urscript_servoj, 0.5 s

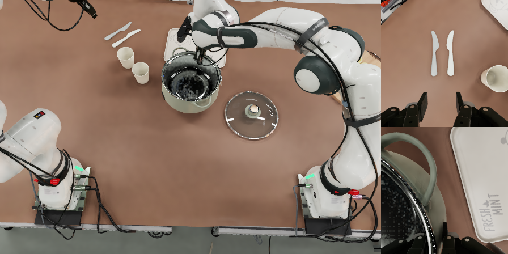R joints 40 39 5 -82 0 120 -25, 497 -15 134, -7 3 -100, 94 -34 -7, 19. L joints 54 26 -62 -111 19 134 30, 656 465 235, 18 -19 -96, -70 -71 1, 46. Camera -297 24 1180, 41 0 -91, 3 -100 2
servoj([0.7064, 0.6780, 0.0936, -1.4378, 0.0005, 2.0949, -0.4445]) # right
rq_move(201) # right
servoj([0.9382, 0.4598, -1.0788, -1.9359, 0.3277, 2.3473, 0.5154]) # left
rq_move(124) # left

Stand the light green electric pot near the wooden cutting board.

servoj([0.5936, 0.6278, 0.0881, -1.3792, 0.0086, 1.9650, -0.5567]) # right
rq_move(255) # right
rq_move(125) # left
